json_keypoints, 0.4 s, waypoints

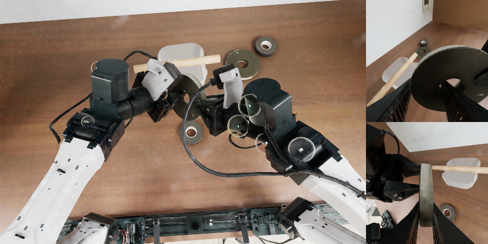R 280 -16 257, 56 66 -50, 46 -75 -47, 17. L 331 34 240, 47 -74 -48, -85 -52 -2, 46. Camera 60 30 791, 31 -1 -95, -7 -100 -1
{"right": {"points": [212.8, -95.3, 317.3, 271.3, -2.2, 265.6, 288.4, -30.3, 247.9]}, "left": {"points": [275.1, 123.1, 297.9, 303.2, 16.8, 239.6, 359.6, 51.6, 241.0]}}

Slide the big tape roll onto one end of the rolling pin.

{"right": {"points": [211.1, -94.9, 315.9, 272.8, -7.7, 260.4, 282.1, -22.7, 250.8]}, "left": {"points": [275.1, 122.2, 297.4, 296.6, 12.0, 238.6, 366.1, 54.6, 240.7]}}
